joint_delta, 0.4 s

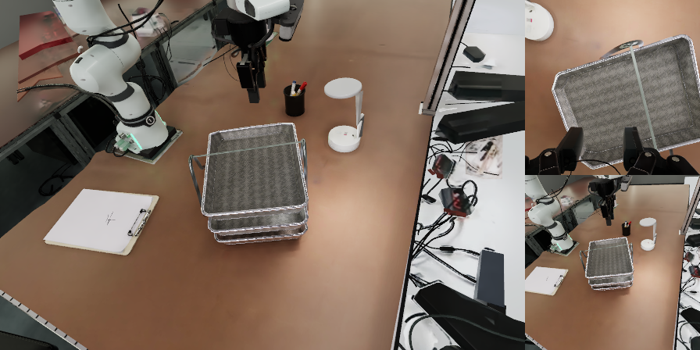R joints 4 3 -8 -99 0 100 -14, 563 -45 372, 0 1 -100, 20 -98 -1, 41. Camera 874 -568 739, -37 57 -74, 90 43 -12

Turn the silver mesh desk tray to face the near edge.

R478505483442490564376500
